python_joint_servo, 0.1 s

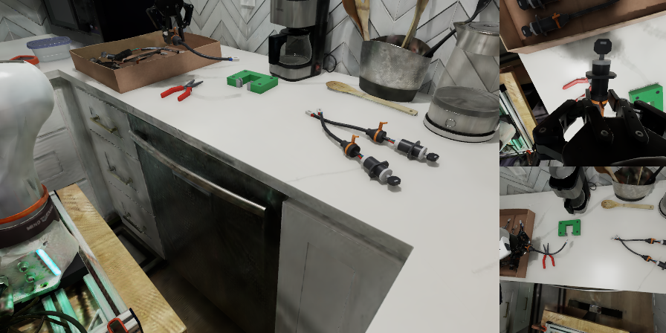R joints 95 53 -93 -96 50 93 99, 538 299 153, 0 -3 -100, 98 -18 1, 31. Camera 37 -607 392, 54 61 -58, 75 -67 -2
arm.servo_j([1.666, 0.925, -1.627, -1.678, 0.872, 1.616, 1.728])
arm.gripper.move(0.031)

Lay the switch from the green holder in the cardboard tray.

arm.servo_j([1.690, 0.882, -1.605, -1.657, 0.834, 1.619, 1.521])
arm.gripper.move(0.000)
